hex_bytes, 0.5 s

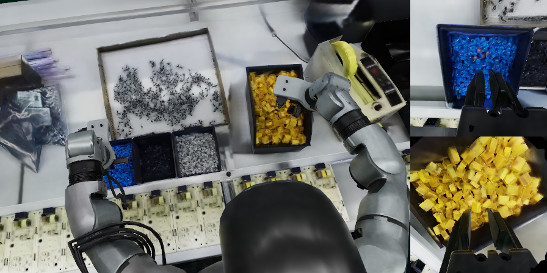R 227 686 362, -21 94 25, 36 -17 92, 23. L -239 730 225, -2 98 19, 98 -1 17, 9. Camera 798, 0 93 37, 100 0 0

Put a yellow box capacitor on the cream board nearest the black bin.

7A27D0907800800800B937CC80890C800800800E60
